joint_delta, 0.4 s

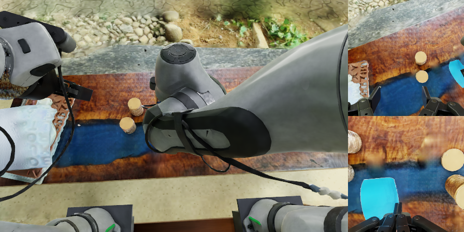R joints -4 0 48 -146 11 148 35, 322 34 108, -3 9 -100, 0 -100 -9, 1. L joints -9 -62 1 -165 2 126 12, 342 257 333, 40 -5 -92, -34 -94 -9, 71. Camera 82 18 720, 42 -1 -91, -5 -100 -1

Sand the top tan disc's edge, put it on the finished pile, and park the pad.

R518333303380792462071499 L347696453525470589582485
